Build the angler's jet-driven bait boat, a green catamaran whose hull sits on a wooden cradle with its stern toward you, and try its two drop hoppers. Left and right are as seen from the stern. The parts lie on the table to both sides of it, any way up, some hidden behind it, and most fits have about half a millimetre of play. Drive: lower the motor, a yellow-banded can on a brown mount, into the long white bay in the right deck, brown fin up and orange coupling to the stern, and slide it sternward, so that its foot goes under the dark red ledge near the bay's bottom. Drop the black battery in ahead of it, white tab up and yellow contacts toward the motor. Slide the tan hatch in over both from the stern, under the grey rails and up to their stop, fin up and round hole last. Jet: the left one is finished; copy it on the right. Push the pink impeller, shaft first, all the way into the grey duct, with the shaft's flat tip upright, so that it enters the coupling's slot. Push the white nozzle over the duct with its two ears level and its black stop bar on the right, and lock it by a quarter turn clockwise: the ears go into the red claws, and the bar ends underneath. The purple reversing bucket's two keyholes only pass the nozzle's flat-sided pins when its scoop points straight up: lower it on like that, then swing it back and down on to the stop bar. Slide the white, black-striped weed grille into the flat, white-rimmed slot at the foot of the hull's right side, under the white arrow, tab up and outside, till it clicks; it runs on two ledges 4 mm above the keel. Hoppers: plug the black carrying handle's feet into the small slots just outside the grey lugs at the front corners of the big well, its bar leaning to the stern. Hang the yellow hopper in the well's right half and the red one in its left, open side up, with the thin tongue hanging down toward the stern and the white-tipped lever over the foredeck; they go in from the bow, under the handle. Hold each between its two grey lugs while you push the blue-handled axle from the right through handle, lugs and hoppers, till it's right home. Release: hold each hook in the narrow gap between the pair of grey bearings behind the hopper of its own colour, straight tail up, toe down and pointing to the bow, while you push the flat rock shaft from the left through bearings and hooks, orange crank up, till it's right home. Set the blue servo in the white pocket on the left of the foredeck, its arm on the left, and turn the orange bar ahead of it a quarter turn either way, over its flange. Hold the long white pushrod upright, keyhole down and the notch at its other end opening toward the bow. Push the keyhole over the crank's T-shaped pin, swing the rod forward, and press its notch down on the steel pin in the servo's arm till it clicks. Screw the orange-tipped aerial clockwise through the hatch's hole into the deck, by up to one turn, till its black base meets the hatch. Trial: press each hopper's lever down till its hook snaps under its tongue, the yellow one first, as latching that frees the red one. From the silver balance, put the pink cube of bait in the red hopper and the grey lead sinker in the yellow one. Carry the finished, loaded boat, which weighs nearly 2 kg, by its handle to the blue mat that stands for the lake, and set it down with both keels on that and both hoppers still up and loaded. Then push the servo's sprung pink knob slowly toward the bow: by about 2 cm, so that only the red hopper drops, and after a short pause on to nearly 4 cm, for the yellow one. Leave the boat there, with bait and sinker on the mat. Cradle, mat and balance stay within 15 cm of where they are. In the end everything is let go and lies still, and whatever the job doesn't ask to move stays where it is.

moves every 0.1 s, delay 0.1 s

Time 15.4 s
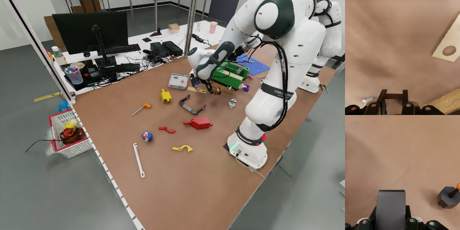C547 R644677592439579498502504600036e755549564 L583668464554584506492497600025e593527389

R517479487491503491490 L501492489507517502490
R517479486491503490490 L501500489518533503490
R518478483489504487490 L501501490527547504490
R520478481487505484490 L501501491531553504490
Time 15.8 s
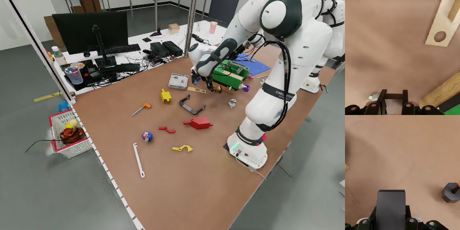C547 R646673590445583492505513599036e757545558 L583664463554584506510486599024e595526386

R521479478485506481490 L501500492533556505490
R522480477485507480490 L500500493534558505490
R520482477486508480490 L500500493534558505490
R518484478486508479490 L499500493535558505490
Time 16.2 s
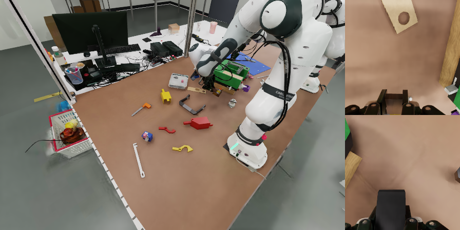C547 R650669583460590480513527595036e758541553 L583664463554584506559457568024e595526386

R516487478487508479490 L498500493535558505490
R515489479488508478490 L498500492535558505490
R514491480489508478490 L498501492535558505490
R512494480490508477490 L498501492535557505490
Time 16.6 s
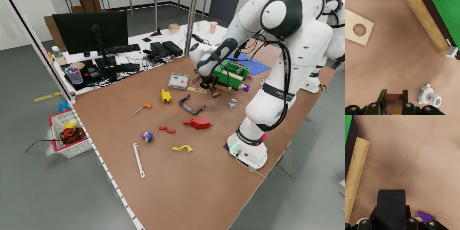C547 R655666577476592470525536590036e759540551 L583664463554584506583445513024e595526386

R511498481491508477490 L498501492535557506490
R510501482492508476490 L497501493535557506490
R510504483493507475490 L497501493536557506490
R510505484494507475490 L497502493536557506490
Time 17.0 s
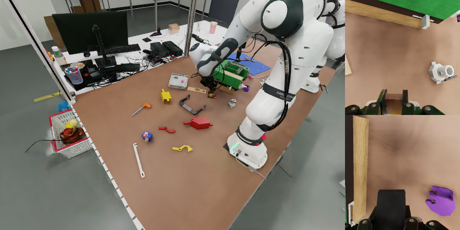C547 R660663568496591458542540582036e755543551 L584664463555583506568459439024e595525385

R509506484495507474490 L497502493535557506490
R509506484496507474490 L498502494535557505490
R509508485497506473490 L498502494525540504490
R510509486498506473490 L498502494514523504490
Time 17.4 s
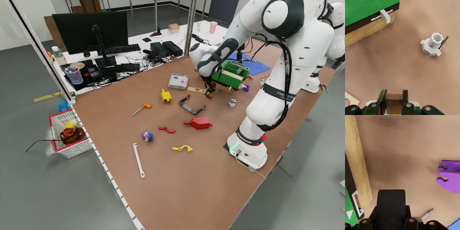C547 R664664560515585450556534575036e750550553 L583664463555583505523491403024e595525385

R509511487498505473490 L499504495507510496490
R509512487499505473490 L500505495504505490490
R508515488500504473490 L501506496502503483490
R508517489500504473490 L500508498501502479490
